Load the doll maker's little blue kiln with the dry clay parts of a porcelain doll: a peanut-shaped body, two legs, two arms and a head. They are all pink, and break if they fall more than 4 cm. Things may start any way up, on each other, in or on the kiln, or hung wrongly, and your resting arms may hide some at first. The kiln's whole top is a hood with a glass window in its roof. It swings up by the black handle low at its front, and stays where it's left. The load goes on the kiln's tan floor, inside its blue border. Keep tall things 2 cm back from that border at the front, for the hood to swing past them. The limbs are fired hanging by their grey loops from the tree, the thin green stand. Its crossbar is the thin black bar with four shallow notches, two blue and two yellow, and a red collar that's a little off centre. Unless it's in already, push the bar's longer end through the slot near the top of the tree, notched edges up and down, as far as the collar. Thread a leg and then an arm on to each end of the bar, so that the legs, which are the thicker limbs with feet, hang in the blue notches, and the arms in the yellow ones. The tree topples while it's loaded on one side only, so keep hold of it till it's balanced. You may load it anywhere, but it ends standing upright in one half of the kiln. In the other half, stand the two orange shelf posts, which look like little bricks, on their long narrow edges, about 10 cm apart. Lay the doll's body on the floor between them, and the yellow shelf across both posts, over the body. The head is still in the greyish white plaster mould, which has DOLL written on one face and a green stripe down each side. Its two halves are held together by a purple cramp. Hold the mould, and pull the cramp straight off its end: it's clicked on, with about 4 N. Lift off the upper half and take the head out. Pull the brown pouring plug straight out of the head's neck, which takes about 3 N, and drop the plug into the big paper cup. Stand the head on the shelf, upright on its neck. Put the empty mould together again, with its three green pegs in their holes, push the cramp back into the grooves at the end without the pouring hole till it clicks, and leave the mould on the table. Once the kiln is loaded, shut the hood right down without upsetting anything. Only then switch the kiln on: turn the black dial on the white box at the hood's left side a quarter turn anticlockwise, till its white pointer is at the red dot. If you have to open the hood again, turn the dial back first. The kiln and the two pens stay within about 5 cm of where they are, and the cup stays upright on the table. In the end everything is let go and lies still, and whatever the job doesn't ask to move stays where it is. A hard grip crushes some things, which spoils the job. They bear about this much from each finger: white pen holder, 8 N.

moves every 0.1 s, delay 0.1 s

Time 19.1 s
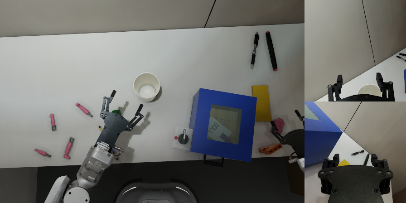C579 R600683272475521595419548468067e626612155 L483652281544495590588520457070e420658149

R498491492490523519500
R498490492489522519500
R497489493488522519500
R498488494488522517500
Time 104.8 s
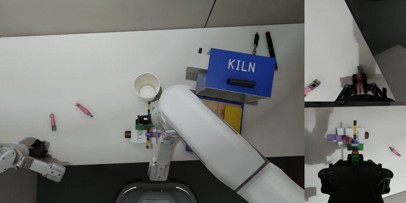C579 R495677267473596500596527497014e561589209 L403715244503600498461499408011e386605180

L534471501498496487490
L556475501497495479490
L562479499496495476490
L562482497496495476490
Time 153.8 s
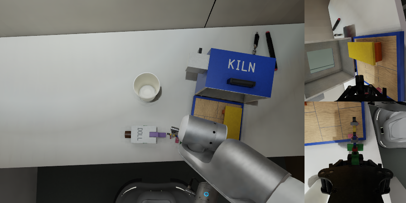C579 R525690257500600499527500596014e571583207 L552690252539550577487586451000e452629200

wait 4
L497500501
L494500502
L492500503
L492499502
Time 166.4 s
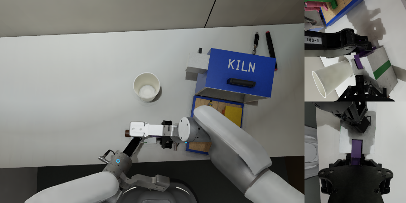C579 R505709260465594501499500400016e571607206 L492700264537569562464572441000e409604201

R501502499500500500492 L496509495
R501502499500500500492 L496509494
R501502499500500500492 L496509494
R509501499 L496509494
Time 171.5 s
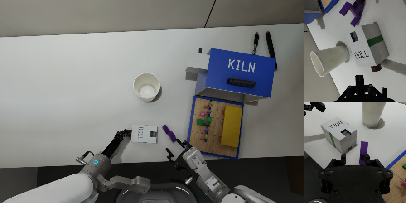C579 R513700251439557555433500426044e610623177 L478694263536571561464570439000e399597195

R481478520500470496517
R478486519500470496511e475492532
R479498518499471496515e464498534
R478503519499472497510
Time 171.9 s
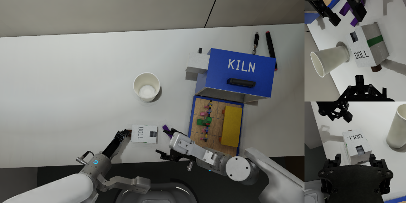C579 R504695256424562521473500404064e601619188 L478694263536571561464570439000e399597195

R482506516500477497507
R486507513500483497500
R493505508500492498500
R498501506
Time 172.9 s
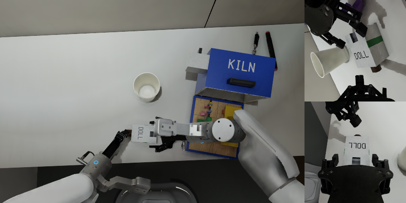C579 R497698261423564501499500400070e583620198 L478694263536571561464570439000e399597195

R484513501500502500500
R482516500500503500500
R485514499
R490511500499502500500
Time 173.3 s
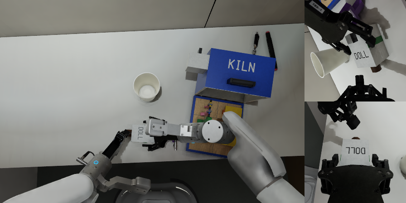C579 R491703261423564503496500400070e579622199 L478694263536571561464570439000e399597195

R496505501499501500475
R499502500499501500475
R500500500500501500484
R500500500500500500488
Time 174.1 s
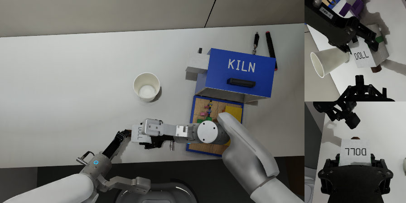C579 R490705261424564504495500400058e577623199 L478694263536571561464570439000e398598195

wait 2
L496497490500493498518
L493495479499487496518
R500499500 L494507478497481494534
R500498501 L495517483497476492523
R499496501 L499523487498481493515
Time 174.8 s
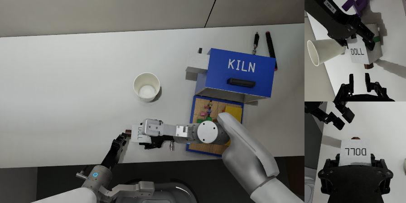C579 R490705261424564503495500400058e577623199 L475696256524569568488572431035e397605192

R500495501 L501522492498486495500
R500492501 L499513498498492498500
R500492502 L500504500
R500488502 L499499502
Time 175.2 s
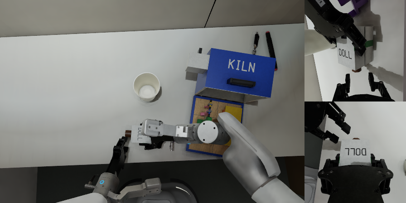C579 R490703261424565503496499400058e578622199 L476702254519570569499570429039e398614190

R500484502
R499483503
R499484503
R499490503
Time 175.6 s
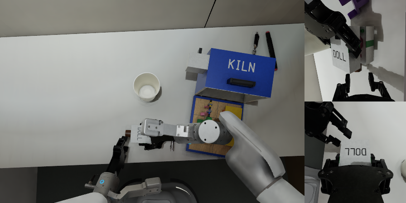C579 R490698260424565503496499400058e580620199 L476702254519570569499570429039e398614190

R500494503
R500497502
R500497503
R500497503
R499497503
R499498502
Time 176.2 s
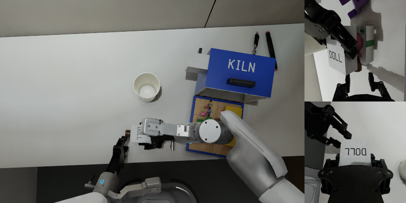C579 R490697261424565503496500400058e581620199 L476702254518570569499570429039e398614190

hold
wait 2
R513494500 L501504506501501500500
R525489499 L502508512501503500500
R542482500 L503514515500503501500
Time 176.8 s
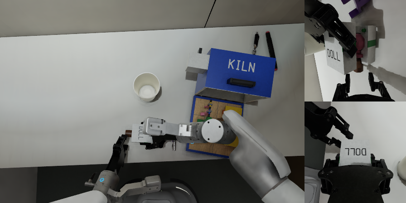C579 R495695261424565504495500400058e585618198 L476703257520569569498571429039e400615191

R551477499 L503517518
R543480501 L504515515
R529485500 L503513510
R512492498 L502508503500501500471
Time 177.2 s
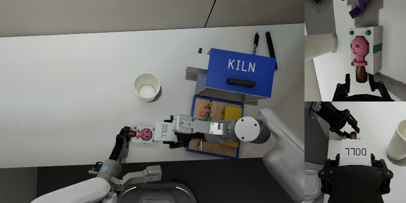C579 R511688261424565503495500400058e596613195 L477708264520569569497571430039e403616193

R504497499 L501504499500501500471
R499499498 L501502498500501500481
L501502499500501500487
L501502498500501500487
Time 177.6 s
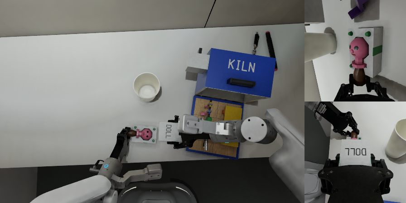C579 R512687261424565504495500400058e597612194 L477709264520569569497571430024e404616193

L500501498499500500487
L500492498
L501483499
L501467502501500492490
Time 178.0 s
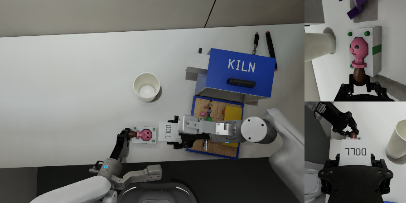C579 R512687261424565503495500400058e597612194 L477707263520570568496570429024e401614192

L500456503501499484490
L497453503500497478490
L498452503499497474490
L497462503500498478490
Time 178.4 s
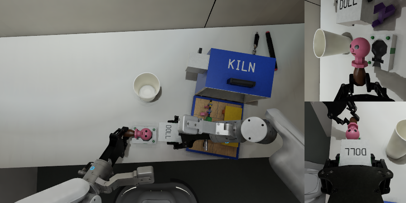C579 R512687261424565503495500400058e597612194 L478689263539562568519567428024e392609185

L496472503500498484490
L498487500500499492490
L499495501
hold
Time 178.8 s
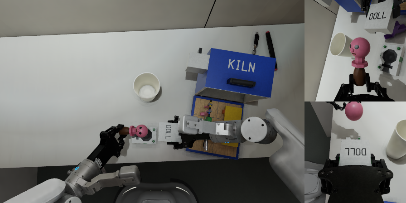C579 R512687261424565503495500400058e597612194 L476683263546556569529564429024e387608180

L501498501
L501498501
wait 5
R491506500
R482511500
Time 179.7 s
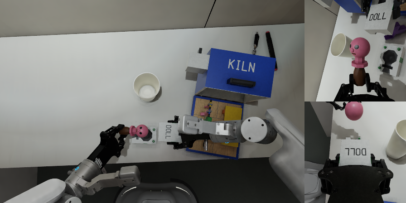C579 R511687261424565504495500400058e595613195 L477682264546555569529564429024e387608180

R469519498
R462524498500499500490
R460526496
R461526497499498499490
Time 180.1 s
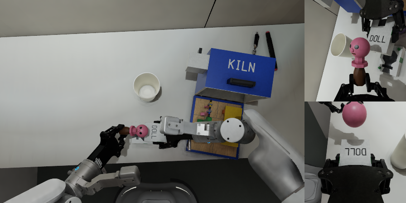C579 R497695261423564504496500400058e587617198 L477682264546555569529564429024e387608180

R474524497
R486521497
R497514499
R498506498
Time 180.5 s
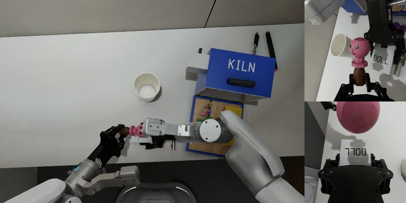C579 R490702261423564502497499400058e579622199 L477682264546555569529564429024e387608180

R500502499
R500502499
R500503499
R500503499
R500502499
hold
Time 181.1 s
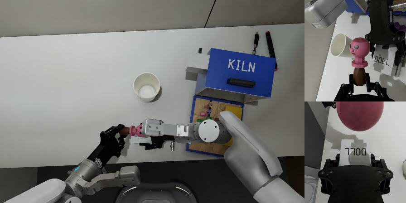C579 R490702260424564502497499400058e578622199 L477682264546555569529564429024e387608180

hold
R500502500
R500503500
R500504500
R500504500
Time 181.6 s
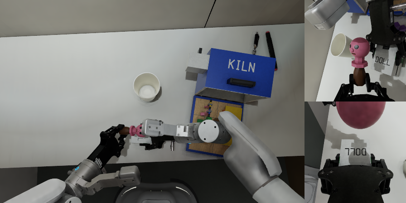C579 R490703260424565502497499400058e577622199 L477682264546555569529564429024e387608180

R500503500
R500503500
R500502499
hold
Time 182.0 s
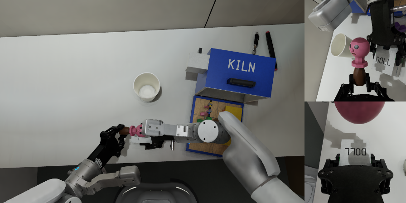C579 R490704261424565502497500400058e577623199 L477682264546555569529564429024e387608180

hold
hold
R500501500
R500503500
R500502500500500500514
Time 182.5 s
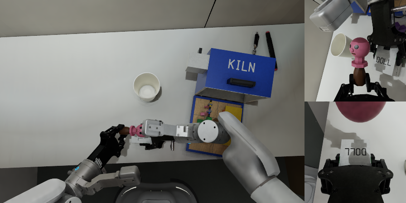C579 R490705261424565502497500400058e577623199 L477682264546555569529564429024e387608180

R500501499500500500514
R500500500500500500511
hold
hold
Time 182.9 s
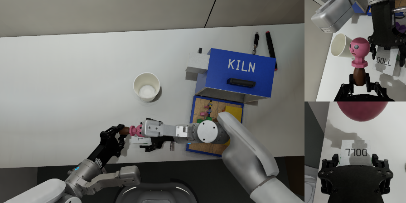C579 R490705260424564502497500400070e578623199 L477682264546555569530564429024e387608180

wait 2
R511491500
R522482499
R523460502501501500494
R517442502501500500494
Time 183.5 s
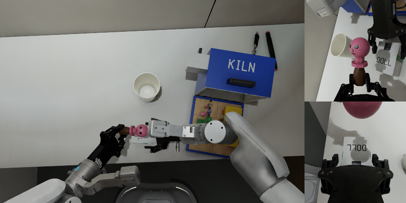C579 R497698259424565502497499400069e584618198 L477682264546555569530564429024e387608180

R506431504501500500488
R500430505501500500491
R497444503502500499492e513480498
R499459503503500497500e509486499
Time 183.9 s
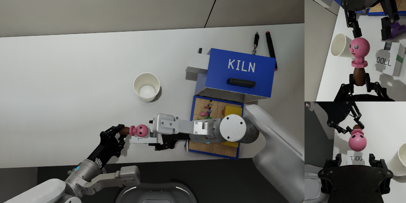C579 R498673261425567503496500400056e593608198 L477682264546555569530564429024e387608180

R499479500
R499490501
R500498500
hold
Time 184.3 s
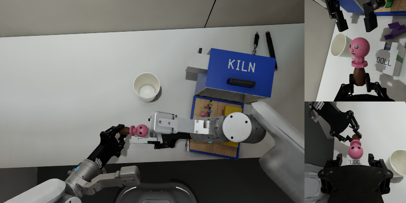C579 R498668261426568503497502400055e594606198 L477682264546555569530564429024e387608180

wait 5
R495505501
R490509501
R484515500499500501500
R481519500
R484517500
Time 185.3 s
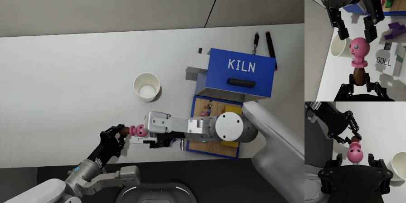C579 R493672262426567503496501400055e591608199 L477682264546555569530564429024e387608180

R488512499
R494507500500499500469
R498504499500499500469
R500502499500500500480
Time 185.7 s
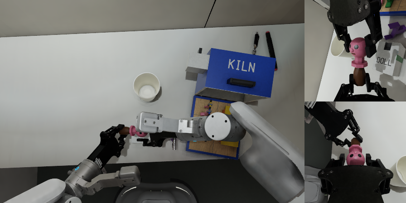C579 R490675262426567503497501400037e588610200 L477682264546555569530564429024e387608179

R499502499500500500487
R499502499500500500487
R499502499500500500487
R503500499 L494502500
R507499499 L489504501
R510497500 L486506501
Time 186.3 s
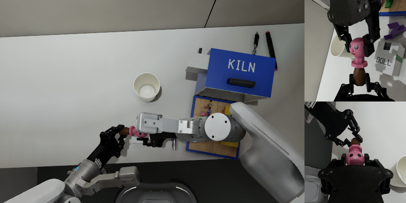C579 R490675261425566503498501400037e589610200 L477682263548555569529564429024e386608179

R513497501 L481508503
R511498502 L480509504499497503490
R509500503 L479510505499496504490
R518496500500498492490 L488504515496494498490
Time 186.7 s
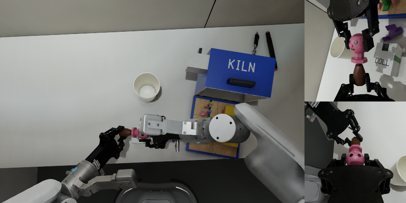C579 R493674261425567503497501400037e591607199 L472684264546555569529564429023e386608179

R523490495501494486490 L511493520493495489490
R534483496504492480490 L520488533491493483490
R544484494505490475490 L524488540489491479490
R550490498505490474490 L525493545489490477490
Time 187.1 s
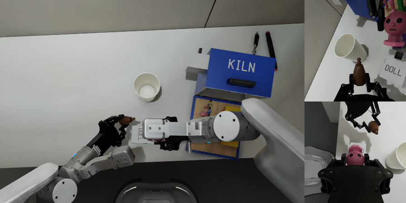C579 R507671257448585497510503401037e592598200 L480680275553553567550544425023e391611183

R553498502505491474490 L525499545488489477490
R554506505505493475490 L524508542488490478490
R552508506505493476490 L524511541489491479490
R552512507504494477490 L516513532491492484490
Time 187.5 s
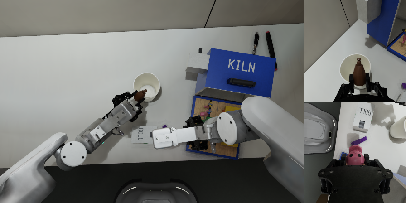C579 R530674259482598500523504403037e592588201 L491681293560545566570511429023e403619191

R550514509504495479490 L512510523494494488490e527520506
R549519511505496480490 L505507511496497494490e514512501
R548522512505496480490 L500504503
R545524511504497482490 L498501501
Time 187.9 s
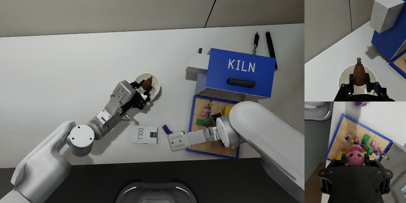C579 R551681263512599507531503405037e589585202 L494683299561542567574500432023e411625194

R542524511504498483490
R532520508503498487490e488503505
R522515505502498491490e490502504
R511506504501499495490
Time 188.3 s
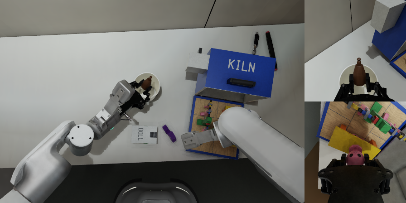C579 R565690267531594512534501406037e585586204 L494683299561542567574500433023e411625194

R503501502
hold
hold
hold
R500501501501501500490 L500500500500500500521
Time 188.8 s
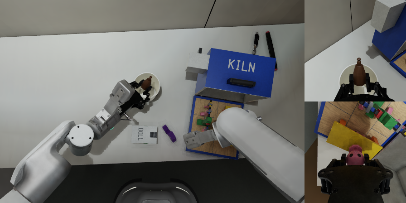C579 R565690267532594512534501406037e584587204 L494683299561542567574499433023e411625194

R500504501503501500490 L500500500500500500521
R499506500504500500490 L500500500500500500516
R499508498504499499490
R500508499504500499490
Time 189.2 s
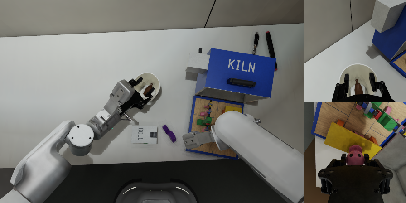C579 R565692268533593517534506406037e585587204 L494683299561542567574499433043e411625194

R500509499504500500490
R501507499504500500490
R500506498503500499490
R500505499501500500514
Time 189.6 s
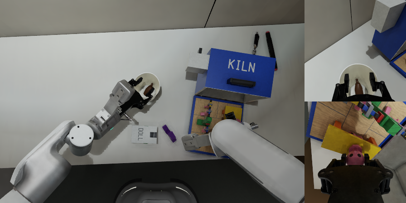C579 R565694268534591523534511406037e586589204 L494683299561542567574499433043e411625194

R500505498500499500514e504507499
R500503498500500500510e504506499
R499501499
hold
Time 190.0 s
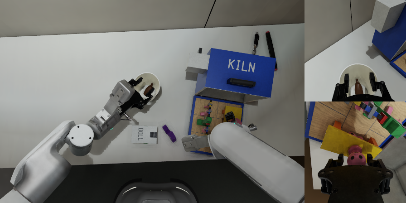C579 R565695268534591523534511407049e587589203 L494683299561542567574499433043e410624194

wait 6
R495487496 L499496498505502507500
R490474493 L498491495511503513500
R480468485503506510500 L499485491516506519500
R474470475506513520500 L499483488518507523500
